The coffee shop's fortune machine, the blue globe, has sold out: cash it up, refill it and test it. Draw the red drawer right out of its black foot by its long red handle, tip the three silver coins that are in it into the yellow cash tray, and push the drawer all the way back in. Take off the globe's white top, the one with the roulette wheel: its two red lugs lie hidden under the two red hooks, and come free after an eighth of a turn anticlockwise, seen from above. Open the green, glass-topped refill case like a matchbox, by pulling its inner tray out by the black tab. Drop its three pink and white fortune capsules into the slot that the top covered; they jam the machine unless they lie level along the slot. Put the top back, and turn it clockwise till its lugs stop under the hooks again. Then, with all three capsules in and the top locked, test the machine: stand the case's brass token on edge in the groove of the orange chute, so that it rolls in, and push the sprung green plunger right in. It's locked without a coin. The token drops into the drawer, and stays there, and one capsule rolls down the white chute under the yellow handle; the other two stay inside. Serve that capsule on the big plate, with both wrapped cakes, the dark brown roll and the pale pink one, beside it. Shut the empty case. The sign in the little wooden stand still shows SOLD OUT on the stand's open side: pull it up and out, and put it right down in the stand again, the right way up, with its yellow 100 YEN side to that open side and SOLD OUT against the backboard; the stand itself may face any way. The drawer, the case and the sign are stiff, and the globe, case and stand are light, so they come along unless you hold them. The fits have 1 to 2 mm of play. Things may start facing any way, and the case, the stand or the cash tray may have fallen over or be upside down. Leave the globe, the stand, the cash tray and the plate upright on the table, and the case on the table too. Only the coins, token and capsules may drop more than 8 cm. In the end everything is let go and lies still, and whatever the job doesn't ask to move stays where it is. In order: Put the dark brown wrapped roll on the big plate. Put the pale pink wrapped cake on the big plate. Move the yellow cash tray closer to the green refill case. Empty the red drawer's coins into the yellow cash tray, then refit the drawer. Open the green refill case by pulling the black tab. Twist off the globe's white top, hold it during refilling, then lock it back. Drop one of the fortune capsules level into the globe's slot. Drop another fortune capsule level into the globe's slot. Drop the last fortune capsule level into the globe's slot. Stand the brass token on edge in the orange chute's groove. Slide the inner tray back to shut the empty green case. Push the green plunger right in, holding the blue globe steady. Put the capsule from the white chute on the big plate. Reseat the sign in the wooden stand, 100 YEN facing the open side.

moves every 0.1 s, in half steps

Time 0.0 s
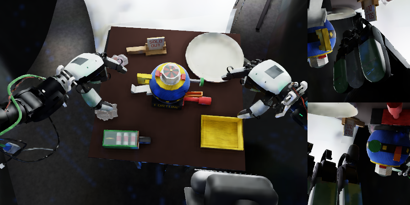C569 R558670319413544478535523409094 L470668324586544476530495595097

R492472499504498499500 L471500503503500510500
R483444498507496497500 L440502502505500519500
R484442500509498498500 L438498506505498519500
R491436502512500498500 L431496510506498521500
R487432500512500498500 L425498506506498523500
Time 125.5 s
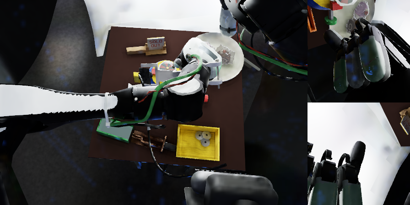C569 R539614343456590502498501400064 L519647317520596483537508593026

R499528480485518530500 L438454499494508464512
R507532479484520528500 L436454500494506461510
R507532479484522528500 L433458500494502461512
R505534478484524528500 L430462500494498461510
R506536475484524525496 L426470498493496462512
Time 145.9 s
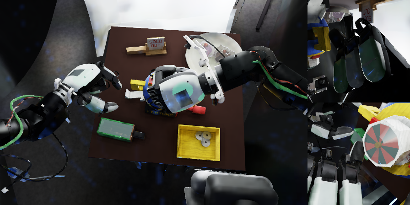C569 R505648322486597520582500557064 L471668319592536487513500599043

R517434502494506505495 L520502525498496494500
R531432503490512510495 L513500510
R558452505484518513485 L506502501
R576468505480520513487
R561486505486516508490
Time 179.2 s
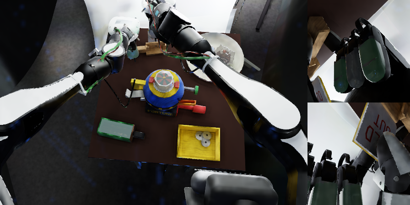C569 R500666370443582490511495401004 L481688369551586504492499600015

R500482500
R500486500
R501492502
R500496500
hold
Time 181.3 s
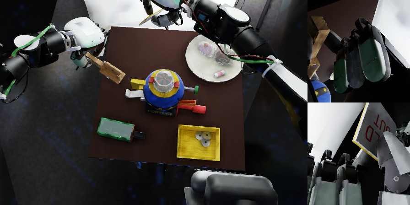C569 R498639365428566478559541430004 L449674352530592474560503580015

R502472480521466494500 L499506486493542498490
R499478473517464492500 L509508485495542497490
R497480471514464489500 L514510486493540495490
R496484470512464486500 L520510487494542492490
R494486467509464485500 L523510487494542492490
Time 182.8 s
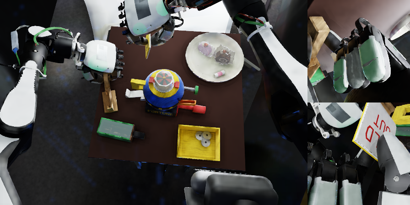C569 R496635340501586448600503506004 L459688341510587451599498516020

R480494465493476472500 L512500496499502498519
R478494466493478472500 L510498497499502498513
R482496478495486484500 L509496495499504498509
R484496490499494496500 L507496497499504498506
R460498486 L504476502499500498505
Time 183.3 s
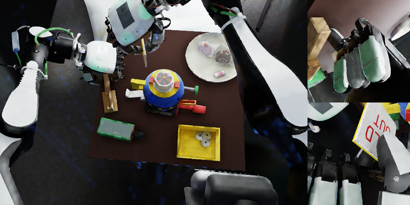C569 R493634335519582446598489517004 L459688340509586451599499516032

R443500477 L500454510499498498505
R454500481 L500458510500498497505
R446506477 L485466510502492496500
R437512473 L471474505497486497500
R435516473 L464476503497484497500
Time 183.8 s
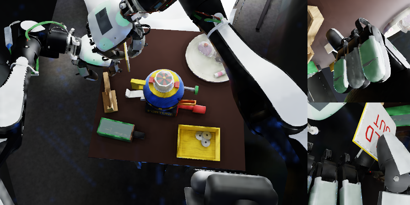C569 R481635331518582446598489516004 L456682342514586450597497523033

R435532470 L455480505499478498500
R439544472 L450484502497474497500
R449550475 L449488500497476497500
R460558479 L446490500496478498500
R466566484 L448490499496476498500
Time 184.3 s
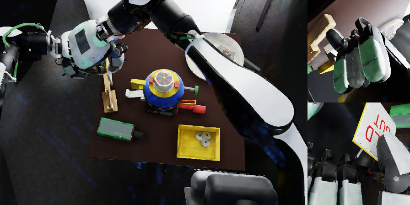C569 R469646326518583446598489517004 L445680344526584453590496543033

R470570485 L453490499497476497500
R476566486 L458490498497480500500
R480554488 L465490498497484500500
R484544490 L475490497497488497500
R487534493 L482492497497490497500
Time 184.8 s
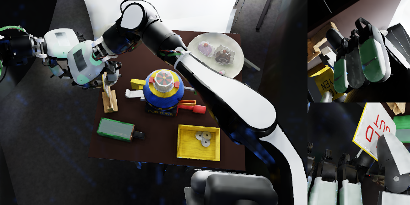C569 R465660323519582446598489518004 L437678344534583457582496557033

R489522496 L489496496499494498500
R492518496 L497496497
R492516496 L503496497
R492516496 L507496497
R495518497 L507496497
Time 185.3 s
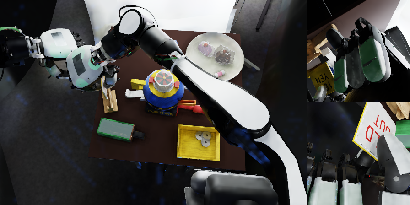C569 R463663323519582446598489518004 L435678344535583457581496559033

R495516497 L507496497
R495516497 L509496498
R493512498 L507496499
R495508497 L507496499
R496502498 L509496498
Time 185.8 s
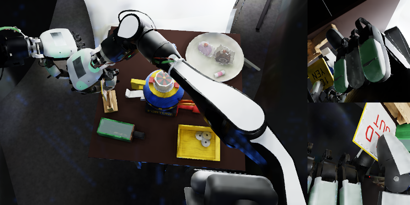C569 R462666323519582446598489517004 L435678344535583457581496559033

R497500497 L507496497
L507496497
L509498498
L509496498
L509498498
L507496497
L507496497
L509496498
L509496498
L509496498
L509496498
L507498497
L506498498
L506498498
L506498498
L506498498
L506498498
L506498498
L504498499
L504498499
L504498499
L504496499
L504496499
R503504497500500497500 L506498498
R505508493 L506498498
R505508493 L504498499
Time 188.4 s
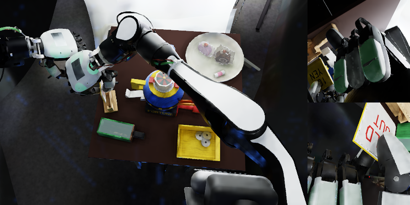C569 R462667322519582446598489518004 L435678344535583457581496559033

R509508492502498496500 L504496499
R511510494 L507498499
R509508495 L507498499
R506510498 L504498499
R506514501 L504498499
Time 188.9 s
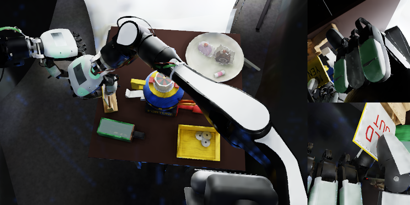C569 R463669320521582447597486518004 L435678344535583457581496559033

R504514502 L506498498
R503514500 L504498499
R501514502 L504498499
R501514502 L506498498
R501514502 L506498498
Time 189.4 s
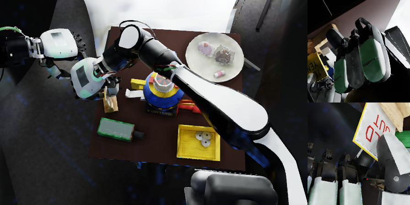C569 R464672320521582447597486518004 L435678344535583457581496559033

R500516500 L506498498
R500514500 L504498499
R500516500 L504496499
R500518500 L507498499
R500520500 L504498499
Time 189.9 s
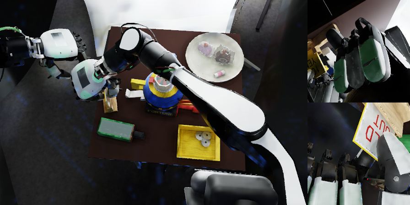C569 R463675320521582447598487518004 L435678344535583457581496559033

R502522499 L506498498
R500522497 L504498499
R500518497 L504498499
R500522497 L504498499
R500528497 L506498498
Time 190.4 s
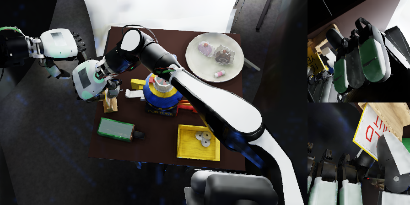C569 R463676321520582446598488518004 L435678344535583457581496559033

R500500500500500500500 L506498498
R500500500 L504496499
R503504503 L504496499
R501504502 L506498501
R501504502 L504498499
R501504502500500500528 L504498499
R501504502500500500528 L504498499
R502504499500500500519 L506498498
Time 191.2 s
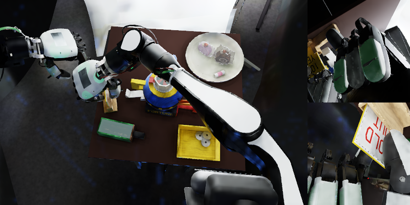C569 R463677321520582446598488518015 L435678344535583457581496559033

R501502502502500499513 L504498499
R501500502502500499509 L504496499
R500500500500500500506 L507498499
R500500500500500500505 L507498499
R501500502500500500505 L506498498
R501500502500500500505 L504498499
R499474508 L506498498
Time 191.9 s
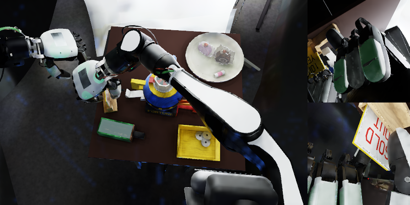C569 R463677321520582446598488518022 L435678344535583457581496559033

R497446515 L506498498
R494424518 L504498499
R491416518 L504498499
R495428509 L504498499
R498440504 L504498499
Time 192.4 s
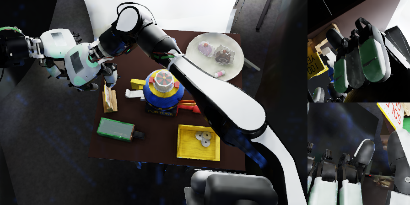C569 R462660324519582446598489517022 L435678344535583457581496559033

R501466502 L504498499
R501488502 L504496499
L507496499
L507498499
L504498499
L504498499
L506498498
L506498498
L504498499
L504498499
L504498499
L504498499
L504498499
L504498499
L504498499
L504498499
L504498499
L504498499
L506496498
L504498499
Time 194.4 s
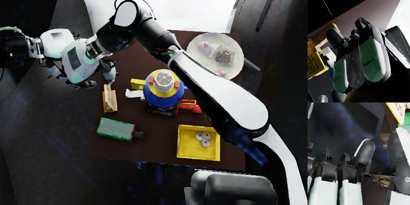C569 R462657324519582447598489518022 L435678344536583457581496559033

hold
hold
hold
hold
hold
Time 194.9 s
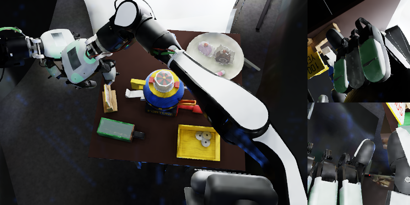C569 R462657324519582447598489518022 L435678344536583457581496558033

hold
hold
hold
hold
hold
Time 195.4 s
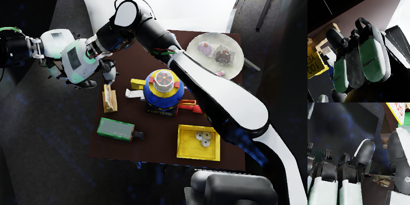C569 R462657324519582447598489518022 L435678344536583457581496558033

hold
hold
hold
hold
hold
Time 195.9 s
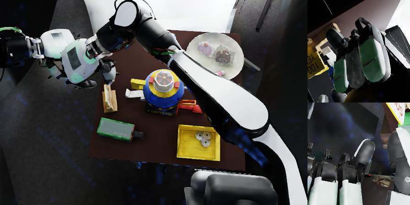C569 R462657324519582447598489518022 L435678344536583457581496558033

done
